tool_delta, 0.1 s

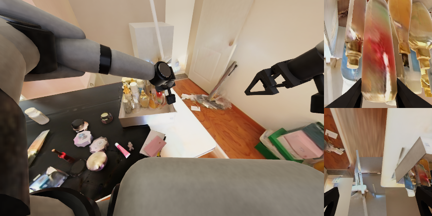R 315 195 282, -18 89 42, -92 0 -40, 89. L -14 334 492, -32 73 60, -88 1 -47, 36. Base. Camera 508, 0 71 70, 100 -1 0

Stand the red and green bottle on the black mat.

R500500500500500500500 L503503493500501500494 B500500500
